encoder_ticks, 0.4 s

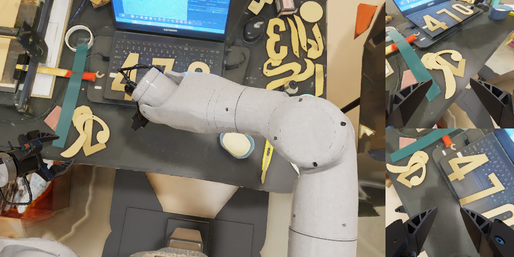R joints 8 -91 -32 -81 123 42 -17, 392 146 122, 13 26 -96, 89 -46 0, 50. L joints 134 31 -52 -105 -76 -39 -9, 259 387 63, 46 -45 -77, -69 -72 0, 89. Camera 157 -7 998, 22 3 -97, 14 -99 0
2143,1008,1685,1121,3452,2526,1856,50,3572,2400,1457,852,1184,1599,1941,89

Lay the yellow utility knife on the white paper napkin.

2144,1018,1684,1116,3453,2524,1853,51,3564,2409,1462,848,1179,1597,1937,90
